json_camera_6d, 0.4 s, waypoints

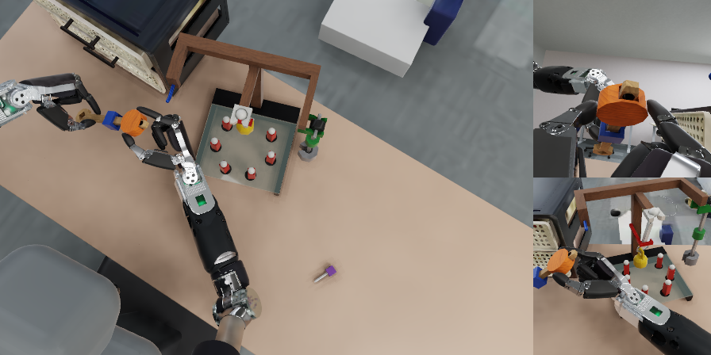R -256 -105 933, -77 -46 -44, 48 -87 8, 48, tips 22 10 163, 10 69 151, -2 34 79, -16 33 80, -26 24 71. L -346 -121 987, 56 37 75, 36 -92 18, 13, tips -23 31 158, -10 53 146, 2 34 81, 17 32 80, 27 23 72. Camera 1097, 1 -23 -97
{"right": {"position": [-0.256, -0.105, 0.933], "rotation": [0.421, 0.149, -0.895, 0.480, -0.873, 0.081], "gripper": 0.048, "thumb": [0.022, 0.010, 0.163], "index": [0.010, 0.069, 0.151], "middle": [-0.002, 0.034, 0.079], "ring": [-0.016, 0.033, 0.080], "little": [-0.026, 0.024, 0.071]}, "left": {"position": [-0.346, -0.121, 0.987], "rotation": [-0.749, -0.169, 0.640, 0.361, -0.915, 0.181], "gripper": 0.013, "thumb": [-0.023, 0.031, 0.158], "index": [-0.010, 0.053, 0.146], "middle": [0.002, 0.034, 0.081], "ring": [0.017, 0.032, 0.080], "little": [0.027, 0.023, 0.072]}}

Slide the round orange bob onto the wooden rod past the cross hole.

{"right": {"position": [-0.264, -0.105, 0.938], "rotation": [0.420, 0.141, -0.896, 0.473, -0.877, 0.083], "gripper": 0.000, "thumb": [0.022, 0.010, 0.163], "index": [0.010, 0.069, 0.151], "middle": [-0.002, 0.034, 0.079], "ring": [-0.016, 0.033, 0.080], "little": [-0.026, 0.024, 0.071]}, "left": {"position": [-0.346, -0.121, 0.987], "rotation": [-0.748, -0.170, 0.642, 0.362, -0.915, 0.180], "gripper": 0.000, "thumb": [-0.023, 0.030, 0.159], "index": [-0.010, 0.052, 0.146], "middle": [0.002, 0.034, 0.081], "ring": [0.017, 0.032, 0.080], "little": [0.027, 0.023, 0.072]}}
